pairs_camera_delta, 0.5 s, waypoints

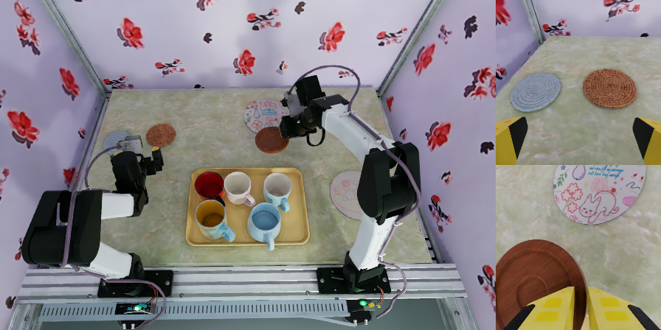R 126 -108 905, -32 13 94, 92 -19 34, 11. L -352 -41 904, -23 -60 77, 97 -14 17, 91. Camera 854, 1 -51 -86

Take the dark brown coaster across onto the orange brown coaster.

R: position x=-138 y=-33 z=-15 rotation rx=+5.2 ry=-6.4 rz=+0.5 grip=-11 | L: position x=+62 y=-65 z=-66 rotation rx=-12.7 ry=+9.7 rz=+2.7 grip=-31
